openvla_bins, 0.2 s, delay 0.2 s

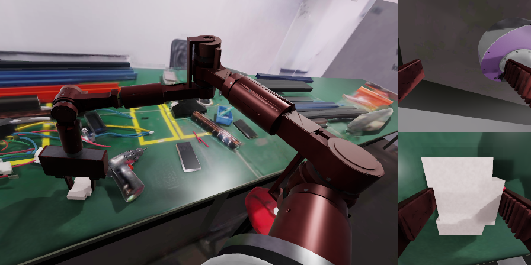R -389 178 632, -23 76 61, 97 11 23, 61. L -548 596 136, 1 89 46, 58 -38 72, 92. Base. Head -54 46. Camera 633, 24 -76 -61

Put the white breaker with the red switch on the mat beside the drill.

128 128 128 128 128 128 217 128 128 128 128 128 128 255 128 128 128 128 128
